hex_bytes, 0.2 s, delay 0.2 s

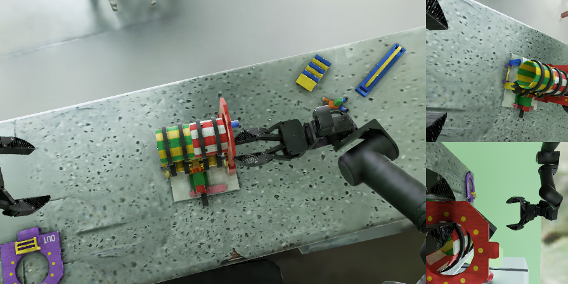R 56 877 269, -98 1 -20, -20 -1 98, 31. L -352 807 196, 52 82 24, 41 1 -91, 105. Camera 1018, 0 95 31, 100 0 0

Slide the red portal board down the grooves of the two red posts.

7C78097FF800800800FFF800800800800800800000
